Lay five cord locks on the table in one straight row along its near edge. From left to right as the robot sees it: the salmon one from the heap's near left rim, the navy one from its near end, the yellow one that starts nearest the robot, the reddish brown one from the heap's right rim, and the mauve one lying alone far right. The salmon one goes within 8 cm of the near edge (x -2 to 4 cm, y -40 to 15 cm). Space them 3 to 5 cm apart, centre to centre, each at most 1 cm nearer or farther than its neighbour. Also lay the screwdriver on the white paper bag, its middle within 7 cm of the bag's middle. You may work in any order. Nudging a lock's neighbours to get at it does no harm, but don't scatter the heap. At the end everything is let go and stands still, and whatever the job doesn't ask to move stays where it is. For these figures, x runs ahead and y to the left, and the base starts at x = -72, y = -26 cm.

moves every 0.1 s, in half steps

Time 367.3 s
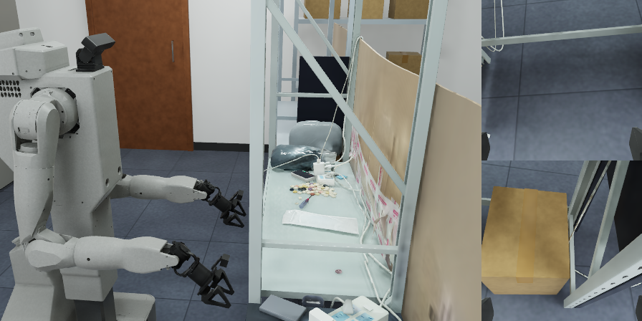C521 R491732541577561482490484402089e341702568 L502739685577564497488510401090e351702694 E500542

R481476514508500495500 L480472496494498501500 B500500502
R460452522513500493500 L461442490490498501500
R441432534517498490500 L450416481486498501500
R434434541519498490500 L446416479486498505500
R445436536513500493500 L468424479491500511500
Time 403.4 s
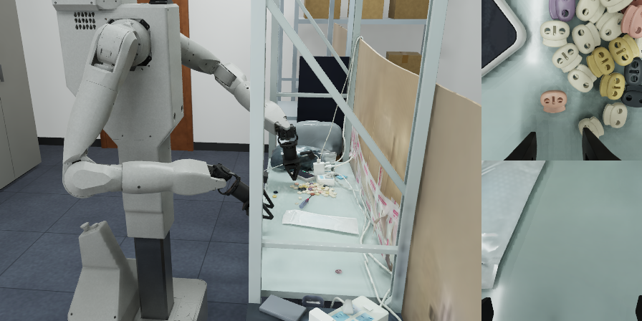C521 R526681592582556492491500400089e375641572 L556696703518598501503501400029e479599775 E500542

L504498502498508500500
L504500502500506500500
L504500502500506500500
L504500502500506500500e510484501
L504500502500506500500e510482501
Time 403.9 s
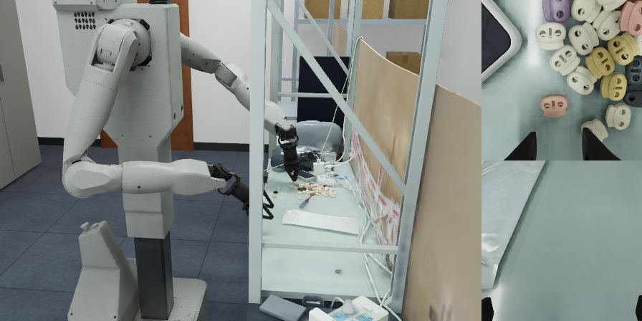C521 R526681592582556492491500400089e375641572 L556698704517598501497501400029e480598775 E500542

L508494501500506498500
L510492501498506498500
L506496501500508500500
L502500504500506502500
L504500504500506500500
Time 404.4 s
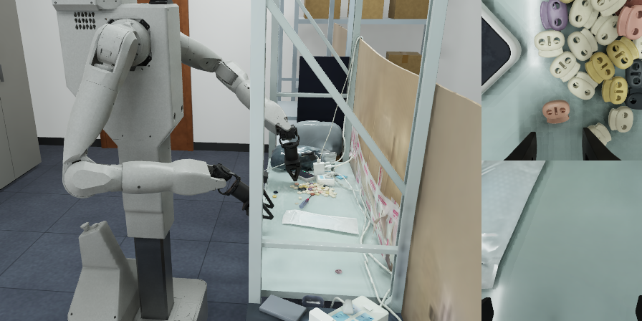C521 R526681592582556492491500400089e375641572 L558697704518598499492501400029e481597775 E500542

L504498502500506500500
L504500502500506500500
L504500502500506500500
L504500502500508500500
L502500500500508500500
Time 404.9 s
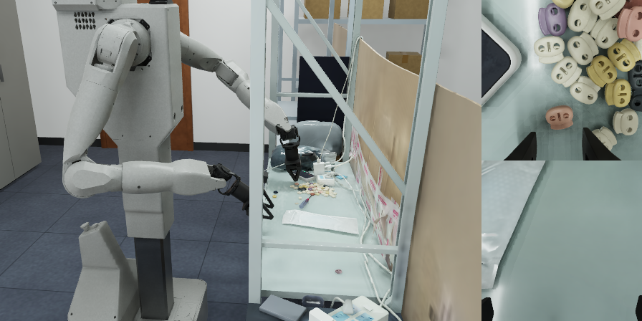C521 R526681592582556492491500400089e375641572 L558698705518598498487501401029e481597775 E500542

L504498500500506500500
L504498500500506500500
L504498500500506500500
L504506500500506500500
L504512500
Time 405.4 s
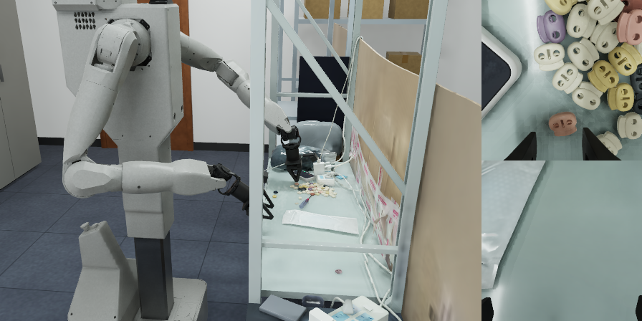C521 R526681592582556492491500400089e375641572 L560699705518598498483501401029e482596775 E500542

L504516498500504500500
L502514496
L500514496
L500514496
L500512498
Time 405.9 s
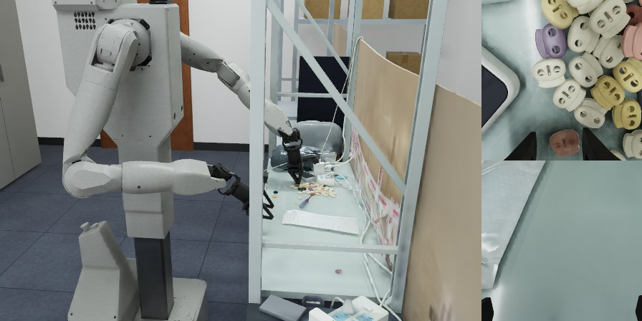C521 R526681592582556492491500400089e375641572 L562701705519598498482501402029e483597773 E500542

L498506498
L496502496
L496500496
hold
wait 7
L500498500500500500482
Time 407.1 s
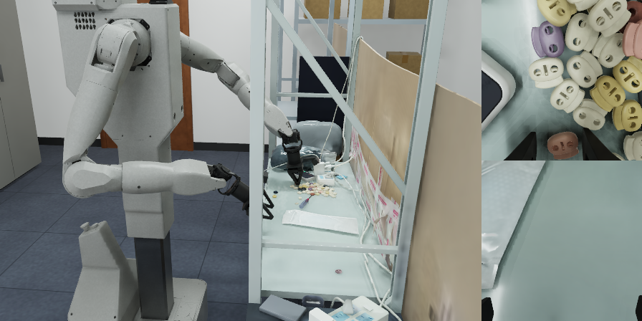C521 R526681592582556492491500400089e375641572 L561702705519598498481501402025e483598773 E500542

L500498502500500500482
L500498500500500500491
L500498500500500500494
L500498500500500500493
L500498500500500500493
L496468496500502500504
L489436493
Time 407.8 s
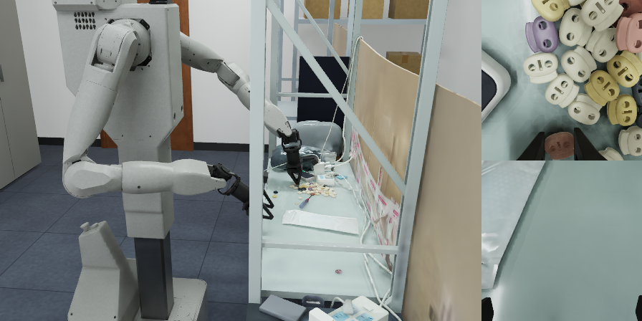C521 R526681592582556492491500400089e375641572 L559701704518598498480501402019e482597774 E500542

L466448479498506502490
L457472474498506500490
L443496470500508500504
L453502476500506500500
L449508477498508502500
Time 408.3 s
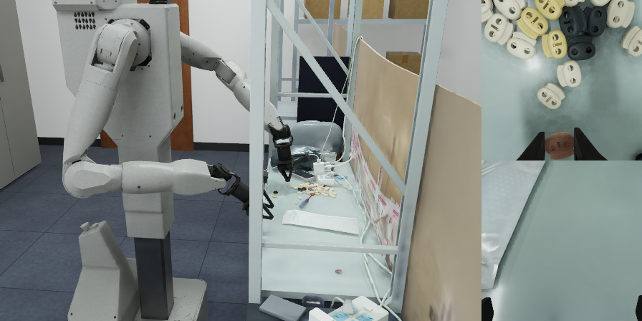C521 R526681592582556492491500400089e375641572 L549696697517598495475499403019e480596777 E500542

L456504478500506500490
L456500478500506500490
L462500478500506500504
L470500485
L481508492
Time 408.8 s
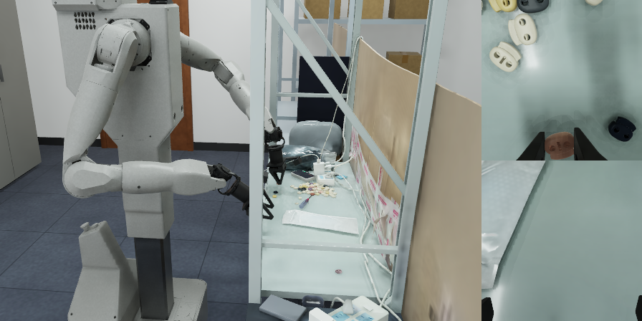C521 R526681592582556492491500400089e375641572 L540697692516598494470499405019e479597778 E500542

L489512495500502500490
L492514497
L494514497500500500504
L494512497
L496510496
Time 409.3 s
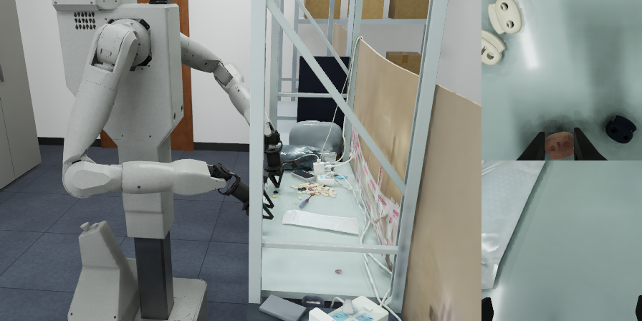C521 R526681592582556492491500400089e375641572 L538701691516598494470499405019e478599777 E500542

L494510497500502500490
L498508498e492510497
L500502500500500500504e492508499
hold
hold
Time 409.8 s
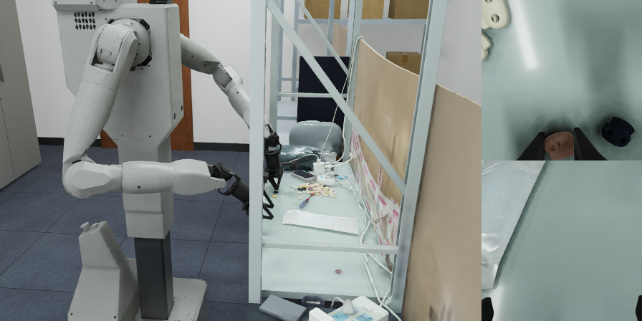C521 R526681592582556492491500400089e375641572 L537702690516598494469499405019e477601777 E500542

L502496502500500500490
L502496502
L502496504500500500504
L502496502
hold
